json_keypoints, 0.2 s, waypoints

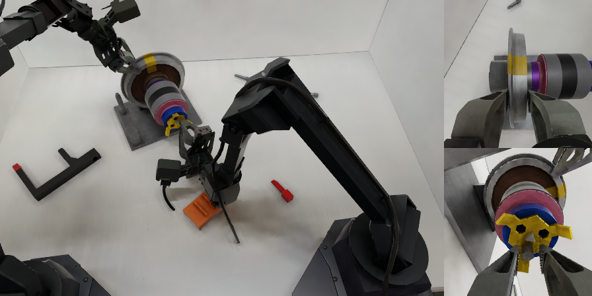R 368 24 104, 94 33 1, 9 -28 96, 19. L 514 124 182, 13 -47 -87, -95 -30 1, 23. Camera -119 -3 715, 56 -8 -83, -15 -99 -1
{"right": {"points": [254.2, -15.2, 103.1, 365.8, 29.7, 85.2, 369.4, 18.7, 122.4]}, "left": {"points": [497.8, 181.1, 286.1, 493.4, 117.8, 182.0, 534.6, 130.7, 181.4]}}

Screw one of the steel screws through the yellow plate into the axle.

{"right": {"points": [253.6, -16.5, 101.3, 365.3, 27.9, 84.2, 368.7, 17.9, 119.0]}, "left": {"points": [497.8, 181.1, 286.1, 504.2, 121.2, 181.8, 523.8, 127.3, 181.6]}}
